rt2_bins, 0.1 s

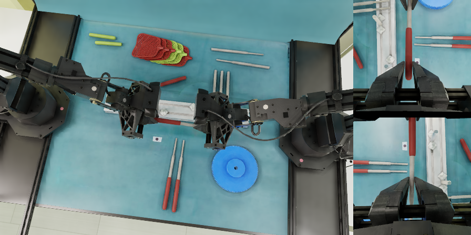R -33 -76 155, 0 58 -81, 100 0 0, 8. L -29 48 162, -1 -59 -81, -100 2 0, 10. Camera -239 -27 897, 29 2 -96, 11 -99 1

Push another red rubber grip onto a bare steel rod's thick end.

0 128 130 128 128 128 128 255 128 126 128 128 128 128 255
